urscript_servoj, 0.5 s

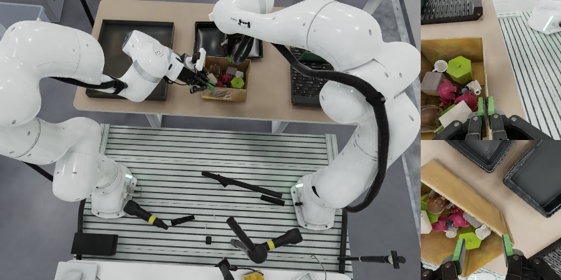R joints 42 14 -6 -102 2 107 -5, 468 -58 129, -13 -8 -99, 67 -74 -3, 49. L joints -87 -15 48 -149 -71 150 118, 343 30 95, -6 -76 -64, -100 7 0, 3. Camera -203 7 988, 34 1 -94, 5 -100 0
servoj([0.7370, 0.2398, -0.0966, -1.7740, 0.0304, 1.8619, -0.0842]) # right
rq_move(102) # right
servoj([-1.5203, -0.2580, 0.8459, -2.6044, -1.2388, 2.6246, 2.0680]) # left
rq_move(244) # left

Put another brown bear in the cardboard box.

servoj([0.6064, 0.4541, -0.2091, -1.5395, 0.1839, 1.9273, 0.2823]) # right
rq_move(94) # right
rq_move(255) # left
